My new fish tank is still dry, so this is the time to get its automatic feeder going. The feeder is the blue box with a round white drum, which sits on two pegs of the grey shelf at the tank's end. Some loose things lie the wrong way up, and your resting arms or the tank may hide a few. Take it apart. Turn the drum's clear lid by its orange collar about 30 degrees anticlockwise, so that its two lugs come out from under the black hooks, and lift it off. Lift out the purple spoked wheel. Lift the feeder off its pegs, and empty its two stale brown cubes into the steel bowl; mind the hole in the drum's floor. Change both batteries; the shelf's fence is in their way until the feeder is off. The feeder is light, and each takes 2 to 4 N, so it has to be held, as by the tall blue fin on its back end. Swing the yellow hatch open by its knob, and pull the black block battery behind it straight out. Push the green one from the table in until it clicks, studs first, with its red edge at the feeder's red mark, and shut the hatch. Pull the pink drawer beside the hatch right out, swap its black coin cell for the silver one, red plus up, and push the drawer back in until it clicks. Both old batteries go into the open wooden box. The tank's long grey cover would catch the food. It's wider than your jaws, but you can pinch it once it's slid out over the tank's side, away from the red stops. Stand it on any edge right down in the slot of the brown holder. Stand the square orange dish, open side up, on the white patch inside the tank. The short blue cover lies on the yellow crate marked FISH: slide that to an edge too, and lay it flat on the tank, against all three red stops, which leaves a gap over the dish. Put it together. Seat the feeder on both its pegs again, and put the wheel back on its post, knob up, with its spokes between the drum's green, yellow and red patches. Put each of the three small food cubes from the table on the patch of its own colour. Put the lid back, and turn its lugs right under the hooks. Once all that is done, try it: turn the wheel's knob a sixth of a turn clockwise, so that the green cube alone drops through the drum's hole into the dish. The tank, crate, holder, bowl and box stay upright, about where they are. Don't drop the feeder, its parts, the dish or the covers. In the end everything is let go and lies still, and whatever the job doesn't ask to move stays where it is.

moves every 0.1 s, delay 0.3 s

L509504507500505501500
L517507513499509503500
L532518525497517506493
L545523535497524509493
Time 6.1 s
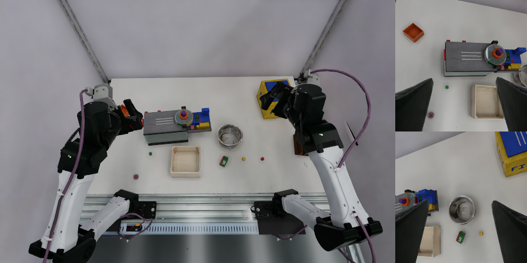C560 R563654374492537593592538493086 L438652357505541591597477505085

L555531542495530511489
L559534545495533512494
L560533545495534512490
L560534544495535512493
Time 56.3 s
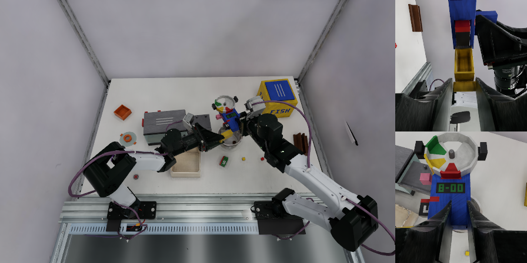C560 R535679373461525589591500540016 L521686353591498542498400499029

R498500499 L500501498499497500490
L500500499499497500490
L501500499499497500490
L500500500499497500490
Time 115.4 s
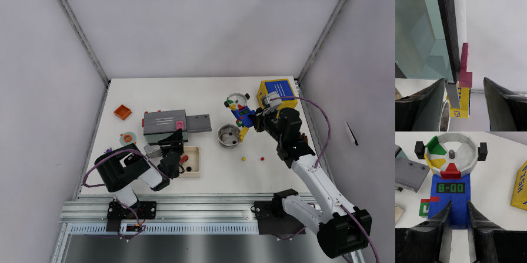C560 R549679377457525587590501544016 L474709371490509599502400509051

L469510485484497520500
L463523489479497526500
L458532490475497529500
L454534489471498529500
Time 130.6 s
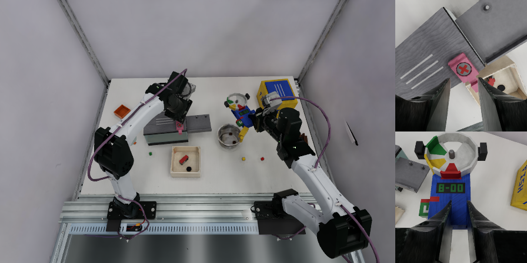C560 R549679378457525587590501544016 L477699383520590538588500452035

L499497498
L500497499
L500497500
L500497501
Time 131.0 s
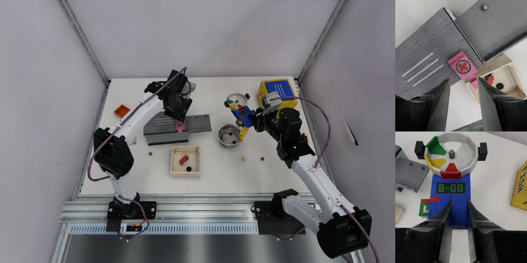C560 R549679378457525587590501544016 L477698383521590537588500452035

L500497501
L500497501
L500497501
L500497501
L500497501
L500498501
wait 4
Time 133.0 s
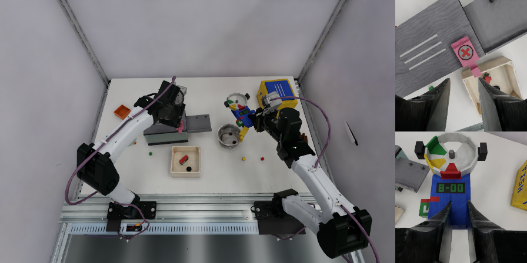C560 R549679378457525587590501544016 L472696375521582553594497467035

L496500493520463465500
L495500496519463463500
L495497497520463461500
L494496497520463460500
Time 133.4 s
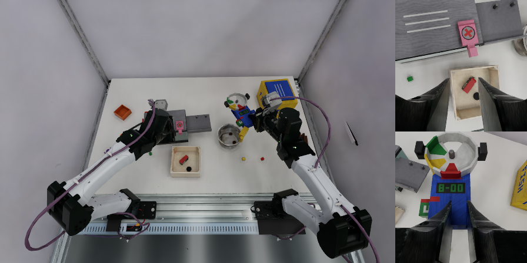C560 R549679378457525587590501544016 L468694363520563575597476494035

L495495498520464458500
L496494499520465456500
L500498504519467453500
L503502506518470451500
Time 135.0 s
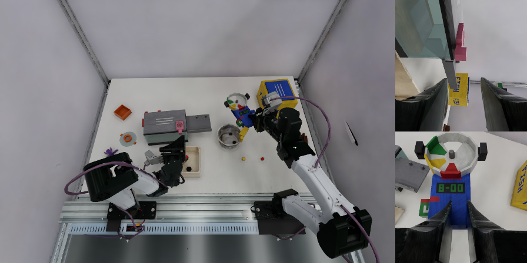C560 R549679378457525587590501544016 L477706364493508599500400508043

L498510505
L500510502498500503500
L500510501498500503500
L499511501498499503500
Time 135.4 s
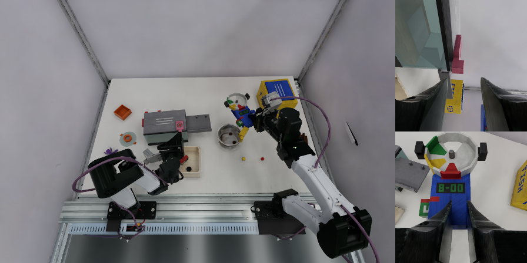C560 R549679378457525587590501544016 L474706367490507599496400506043

L499511501498499504500
L499511500498499504500
L498509500499499503500
L498505500
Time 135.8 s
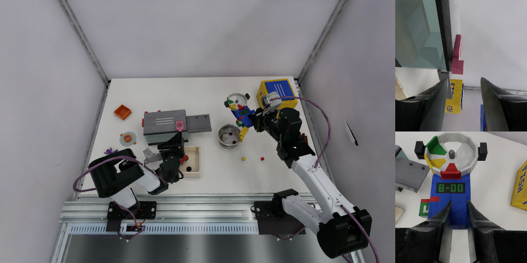C560 R549679378457525587590501544016 L475706368490507599496400506043

L499502500
hold
hold
hold
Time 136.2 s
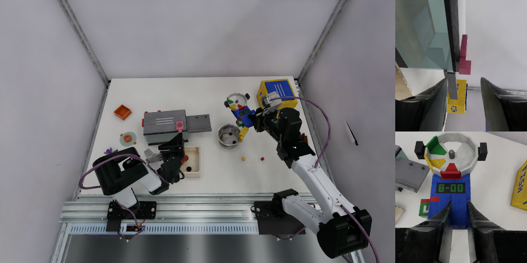C560 R549679378457525587590501544016 L475708368490508599498400508043

hold
L499501499
L499501499
L499501505
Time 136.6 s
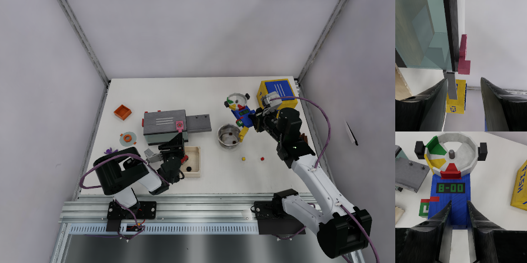C560 R549679378457525587590501544016 L475708368490508599497400507043

L499500510
L500500514500501501500
L502498514
L504497512500502499500
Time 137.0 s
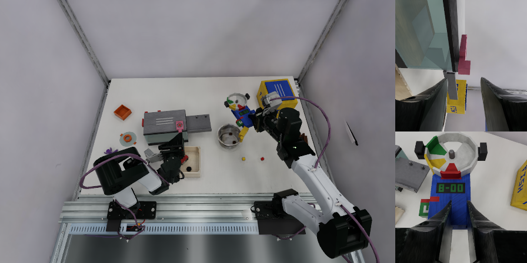C560 R549679378457525587590501544016 L475708368489508599498400508043

L505497510
L505497509
L504499506500502500492
L504500503499502501493
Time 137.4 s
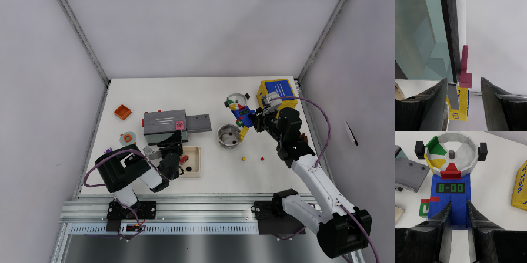C560 R549679378457525587590501544016 L473708372487508599499400508043

L505498502500502500485
L505497502500502500490
L505497501500502499489
L505496501500502499495
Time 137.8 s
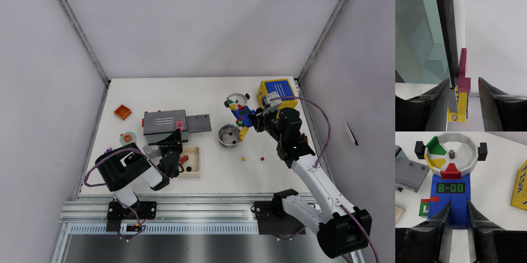C560 R549679378457525587590501544016 L472708374486508599499400508035

L505496501500502499493
L505496501
L504496501500502499494
L503496501
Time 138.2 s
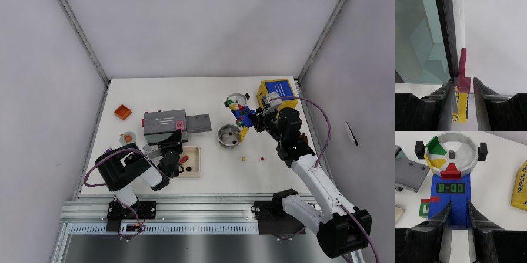C560 R549679378457525587590501544016 L472708374486508599500400508023

L501496500500501499493
L500497501500500499495
L500498501500500499483
L499498501500499499483
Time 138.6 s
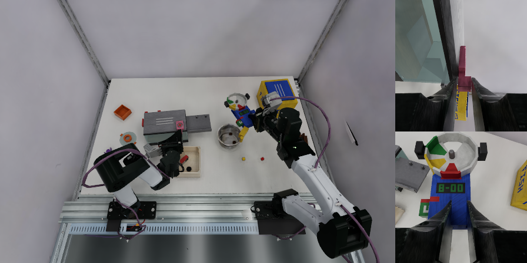C560 R549679378457525587590501544016 L473708374488508599500400508017

L499498500501499499484
L499498500
L499498500
L500498500
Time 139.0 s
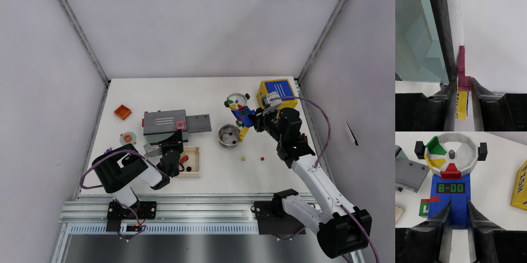C560 R549679378457525587590501544016 L474707374489508599500400508017

hold
hold
hold
hold
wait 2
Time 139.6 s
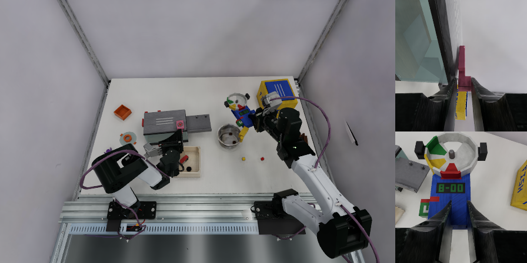C560 R549679378457525587590501544016 L474707374489508599499400508017

R496501498 L501499497498501503490
R492501497501502500490 L503496493496503505490
R489501496501501501490 L514484491496513504490
R486502495 L525473489497523503490
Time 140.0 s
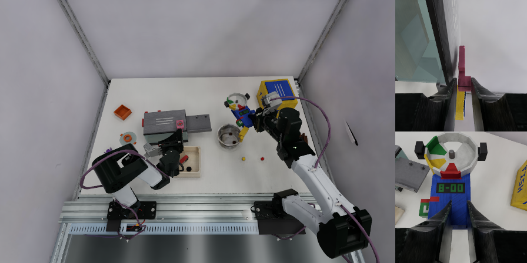C560 R549679378457525587590501544016 L474706374488507599498400507017

R489502495 L537468488498535502490
R491502495500501502490 L545470488498544504490
R495501497 L547472488500548505490
R498500498 L549471486502551505490
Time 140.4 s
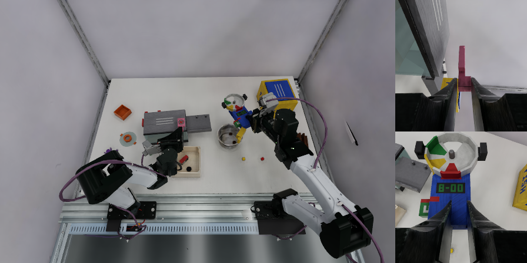C560 R545680376457525587590499544016 L477696372502506600496400506017

L552477482504554505490
R499500498 L552481478506556504490
R498500498 L550493478506556503490
R498500498 L548504478506555503490
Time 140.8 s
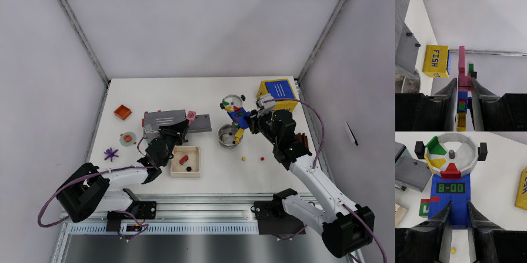C560 R545680376457525587590499544016 L485685373533503594497400504017

R498500499 L543508481506550502490
L538504484507544500490
L532495489508533498490
L528492495508523498490
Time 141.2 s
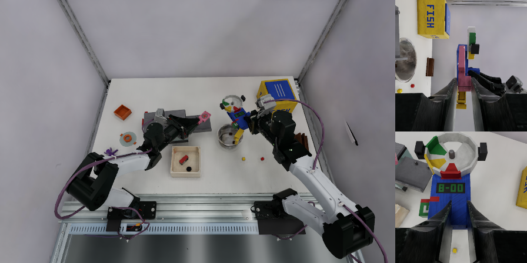C560 R544680376457525587590501544016 L497686374570505571501400506017

L521491496507514498490
L516491498507508499490
L512492496506506499490
L512492494506505499490
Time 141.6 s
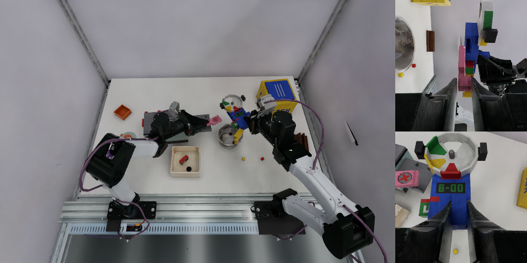C560 R544680376458524587590501543016 L507689375587504549502400506017

L509493494505505499490
L507494494505504500490
L504494495505504500490
L504494495505504500490
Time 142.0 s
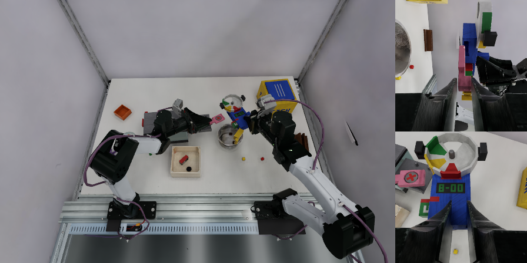C560 R544680376458524587590501543016 L510689376588503547501400504017

L504495494504504500490
L504495494504504500490
L503496494503503500490
L503496495503503500490
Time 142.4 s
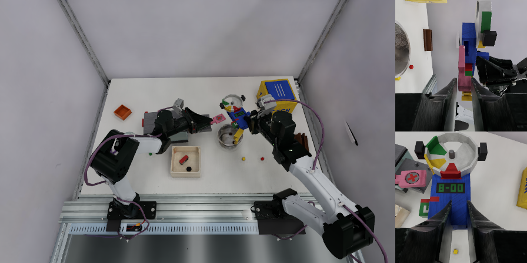C560 R544680376458524587590501543016 L510688376589503546501400503016

L502497497
L500497498
L500498500
hold
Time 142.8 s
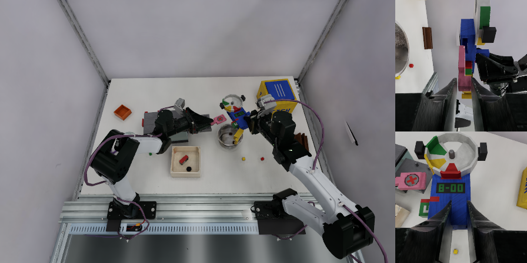C560 R544680376458524587590501543016 L511688375590502544502400501016

hold
hold
hold
R497500498
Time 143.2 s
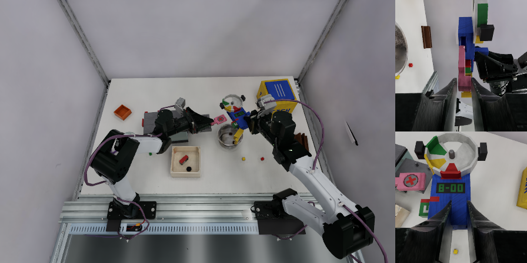C560 R544680376457524587590501544016 L511687375590501543501400499016

R495500496500501500490
R496501497
R497500497
R498500498500502501490
R499499498
hold
R502498500
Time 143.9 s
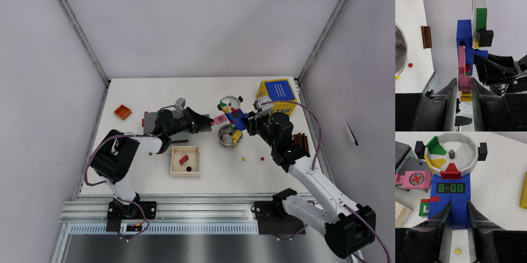C560 R542680374457524587589500545016 L511687375590501543501400499016

R502498501
R502498501
R501498500
R501498500
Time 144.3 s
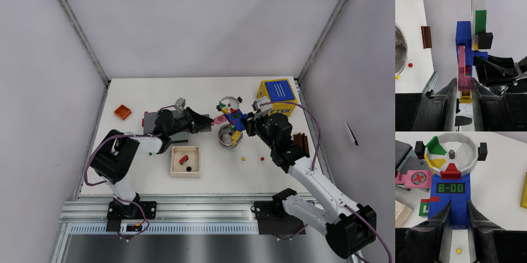C560 R541681374456524587589500545016 L511687375590501543501400499016

hold
hold
hold
hold
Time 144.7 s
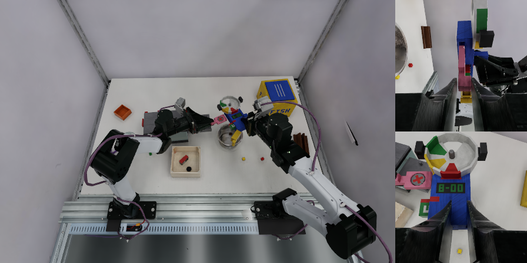C560 R541680374458524587590501543016 L511687375590501543501400499016

R498500500
R496500499500501499490
R493500497
R492500497
R493500497
R494500498
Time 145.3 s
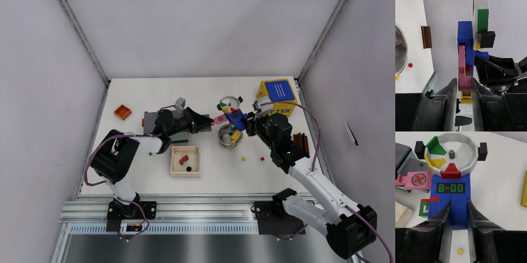C560 R541680373458524587590501543016 L511687375590501543501400499016

R490500496
R487500495499501501490
R485500494
R485500495
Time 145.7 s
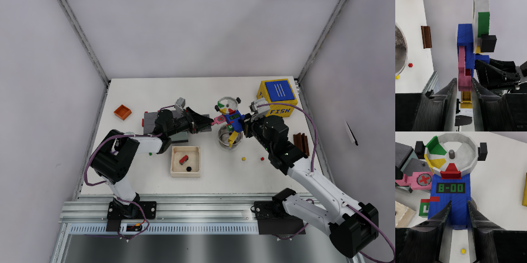C560 R539680372459524588591500542016 L511687375590501543501400499016

R486500496
R487500497499500500490
R489499498
R493499500
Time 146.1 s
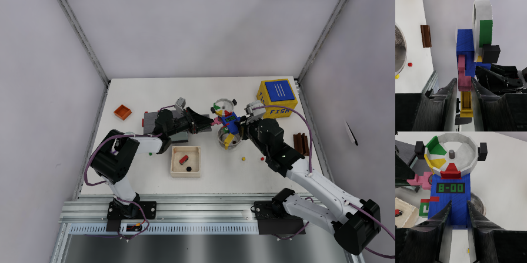C560 R534680370458524588590501543016 L511687374591501542501400499016

R492499500499498500490
R490499499499497500490
R489499498499496500490
R487499497499495500490
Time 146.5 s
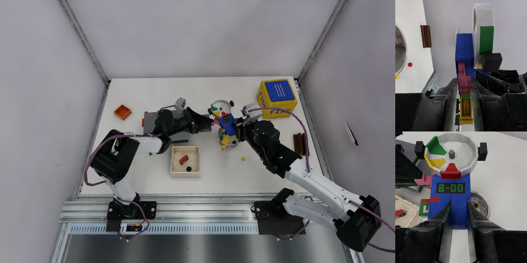C560 R532680368459523588591501542016 L511687374591501542501400499016

R486499497498494500490
R486499497498494500490
R487499497498494500490
R487499497498494500490
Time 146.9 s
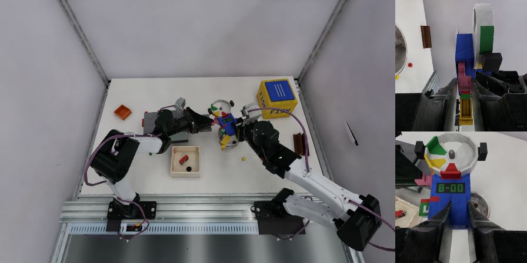C560 R531680368459523588591501542016 L511687375590501543501400499017

R487498496498494500490
R487498496498494500490
R489499496498494500490
R492499497499495501490
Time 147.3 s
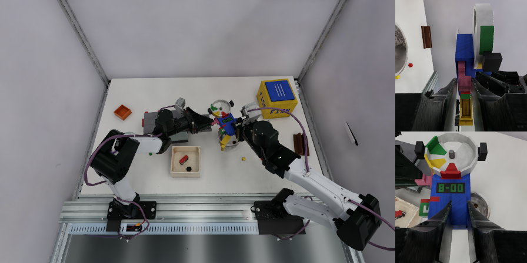C560 R531680369460523588591500541016 L511687375590501543502400500017

R495499497499496501490
R495500497499496501490
R495499497500496501490
R495500498500496501490
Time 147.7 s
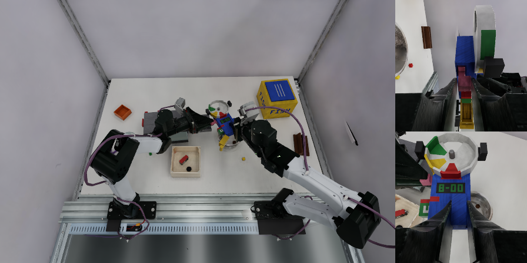C560 R529680368458524587590500543016 L511687375590501543501400500017

R495500498500497501490
R495500498500497501490
R495500498
R496500498
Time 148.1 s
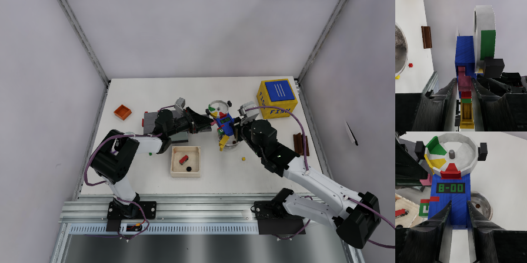C560 R529680368458525587590501544016 L511687375590501543501400500017

R496500498
R496500498
R496500498
R496500498
R496500498
R496500498
R497500498
R497500498
R497500498
R501500500500500501490
R505500502500502501490
R505500502 L500499499500500500524
R505500502 L500499499500500500524
R505500501 L500499499500500500522
R510503503500506499490
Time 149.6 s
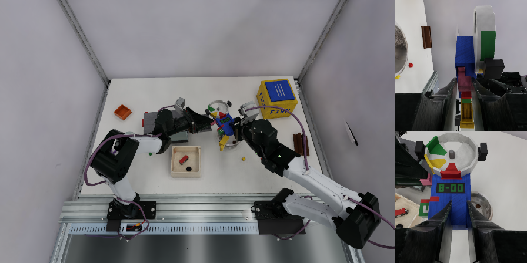C560 R529680368456525587589501545016 L511687375590501543501400500017

R511504503500506499490
R511504503500506499490
R511504503500506499490
R510504503500506499490
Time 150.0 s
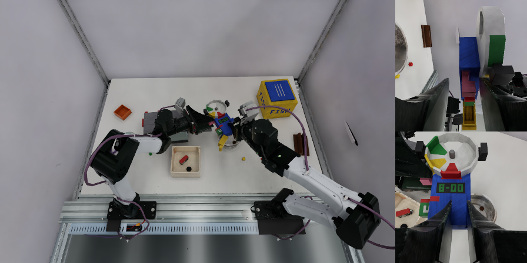C560 R528679368453523585588502547016 L511687374591501542502400500039

R510504503500506498490
R515504506500503498490
R519504509500501498490 L499500502
R530503514 L499500502
R539502518501502497490
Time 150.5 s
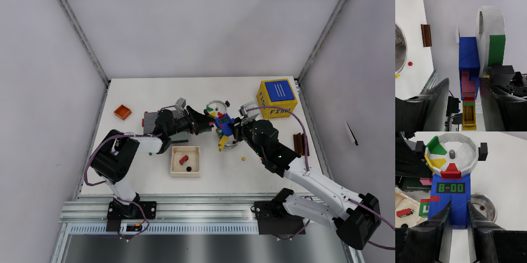C560 R528679368453523585588503547016 L511687374591501542502400500039

R539500518502505495490 L496499489
R534499516502506494490 L493499479500501499500
R524499511502505494490 L488499465500500499500
R520499509502504495490 L486499456500499499500
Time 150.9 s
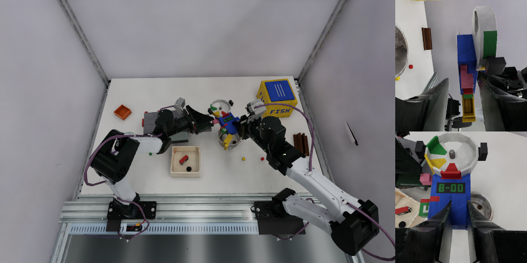C560 R534680371451524584587507549016 L511687375590501544502400500039

R520498510502506495490 L487498456
R521498511502507495490 L499498458500499499512
R520498510502507495490 L510500461499499499512
R520498511502508494490 L518504461498499500508
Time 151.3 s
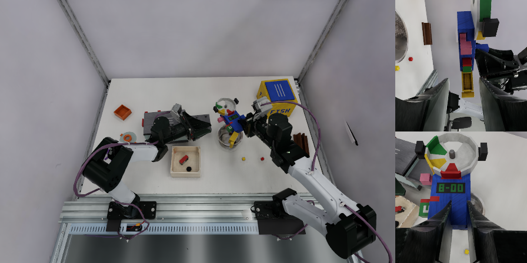C560 R538680372451524584587507549016 L508687366589501546501400500039

R519498510502508494490 L524507469498500500511
R517498509502507494490 L525506481498499501510
R517498509502507495490 L525507490498499501507
R517497509503507495490 L521508496
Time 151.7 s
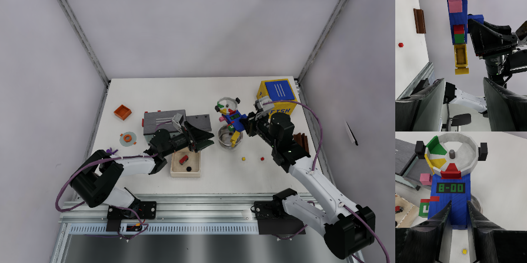C560 R540681373451524584587507549016 L513684350590498544499400498053

R516497509503508495490 L520506501498500501500
R514497508502507496490 L519503503
R511497507502506497490 L518501503500502500500
R508497505501505498490 L517502501
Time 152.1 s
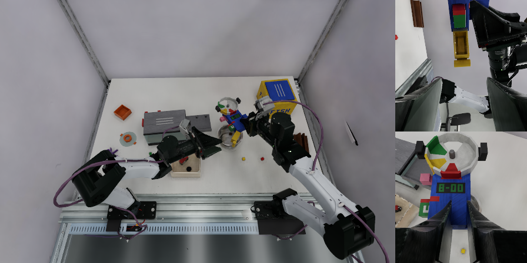C560 R541681374452524584587505549016 L519686347590500544500400500059

R505496504501503499490 L514503501
R502496502 L514503501
R499496502 L513503502499503500500
R499497501 L513503502
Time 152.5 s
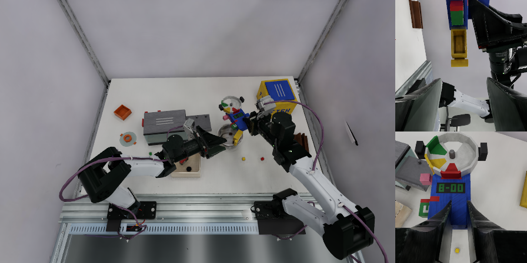C560 R544681375457525587590502544016 L523686348590500544500400500059

R499498501 L512503502
R499499500 L509503500
L508503499
L506504498
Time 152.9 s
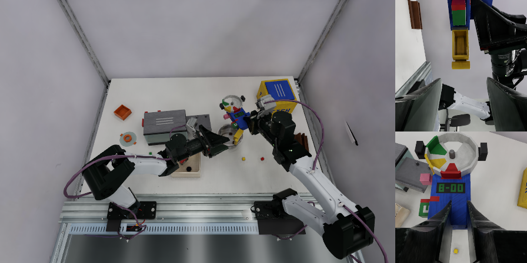C560 R544680375457525587590501544016 L525686349590500544500400500059

L506504498
L506504498
L506504498
L505503499
L503501499
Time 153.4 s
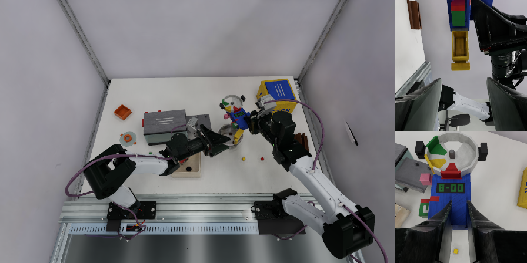C560 R544680375457524587590501544016 L526685349590499544499400500059

L501500498
L501499498
L500500498
L500501498
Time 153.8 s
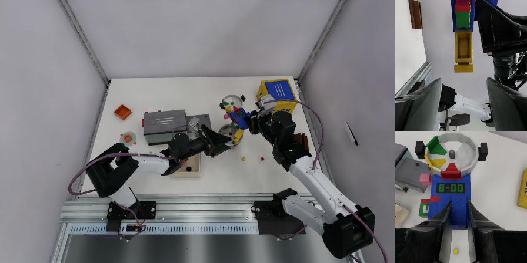C560 R544680375457524587590501544016 L527686349590500543500400500059

hold
hold
hold
hold
